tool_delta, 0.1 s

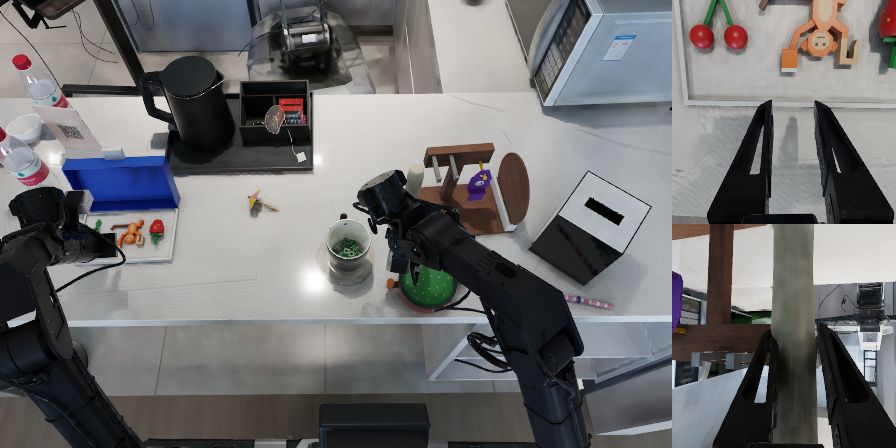R 133 754 455, 16 67 72, -98 2 20, 23. L -462 843 413, -4 89 45, 100 0 7, 23. Camera 918, 0 88 48, 100 0 0

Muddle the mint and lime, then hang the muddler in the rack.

R487469510505495509477 L500500500500500500499
